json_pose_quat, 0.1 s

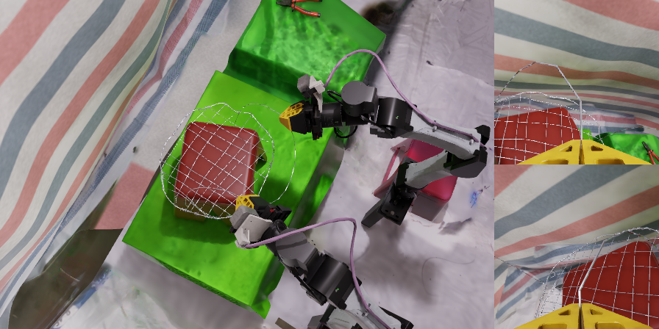R 373 -79 455, 85 48 -24, 30 -80 -52, 1. L 347 156 536, 92 -31 -23, -16 -84 51, 0. Camera 212 365 1583, 15 -26 -95, -86 -50 0
{"right": {"position": [0.373, -0.079, 0.455], "rotation": [0.318, -0.786, 0.022, -0.530], "gripper": 0.001}, "left": {"position": [0.347, 0.156, 0.536], "rotation": [0.266, 0.778, 0.089, 0.562], "gripper": 0.000}}

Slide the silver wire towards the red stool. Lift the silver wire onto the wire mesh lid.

{"right": {"gripper": 0.000}, "left": {"position": [0.351, 0.153, 0.534], "rotation": [0.267, 0.775, 0.090, 0.566]}}
